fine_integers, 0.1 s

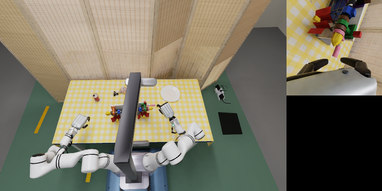R 420 -207 228, 54 54 -65, 52 40 76, 25, tips -8 76 132, -5 124 139, -14 89 85, -32 88 81, -51 93 79. L 330 372 192, 19 -32 -93, 87 -38 31, 25, tips 12 71 134, 16 120 140, 20 86 84, 37 87 77, 56 94 73. Camera -163 -44 1365, 53 -3 -85, -5 -100 1
41955,-20716,22849,11008,23748,11382,2541,-820,7574,13247,-544,12427,13933,-1383,8867,8525,-3188,8807,8114,-5100,9321,7853,32996,37204,19221,23400,14674,-93,2476,1214,7137,13373,1560,11971,13952,2027,8648,8406,3741,8749,7721,5551,9379,7250

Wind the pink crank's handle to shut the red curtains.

43529,-21111,22069,12549,23555,12617,3140,-823,7584,13244,-544,12417,13929,-1387,8866,8541,-3188,8807,8113,-5100,9321,7853,32996,37214,19227,23395,14677,-99,2990,1200,7171,13367,1560,11953,13946,2021,8649,8391,3741,8749,7721,5551,9379,7250
